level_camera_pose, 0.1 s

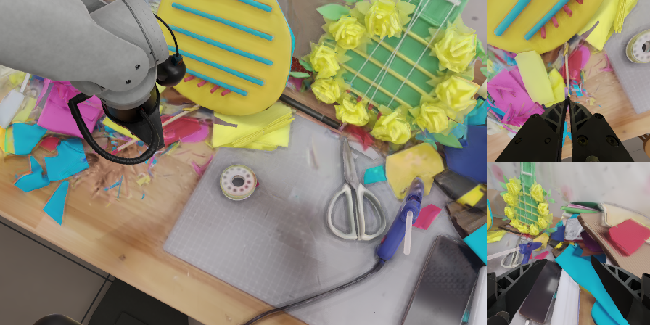R 361 648 90, 16 60 78, 98 -2 -19, 82. L -156 739 340, -8 99 10, 52 13 -84, 4. Camera 811, 0 94 35, 100 0 0
R590662273516560578598498481082 L461685335492599510552513416004

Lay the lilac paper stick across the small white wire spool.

L481687329495600507536508407001
